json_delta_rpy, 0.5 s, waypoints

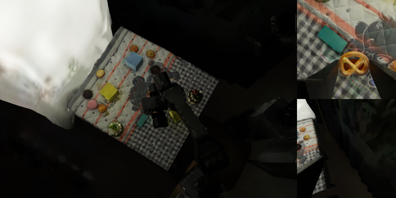R 355 -244 285, 77 1 -63, 2 -100 0, 86. L 404 218 52, 21 34 -92, 84 -54 -1, 43. Camera 266 352 1026, 18 -15 -97, -63 -78 0

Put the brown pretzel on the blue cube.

{"right": {"position": {"x": 0.0, "y": 0.0, "z": 0.2}, "rotation": {"roll": 0.1, "pitch": 0.0, "yaw": 0.0}}, "left": {"position": {"x": 2.9, "y": -1.0, "z": 23.4}, "rotation": {"roll": -0.1, "pitch": -0.2, "yaw": -0.6}, "grip": 0.42}}
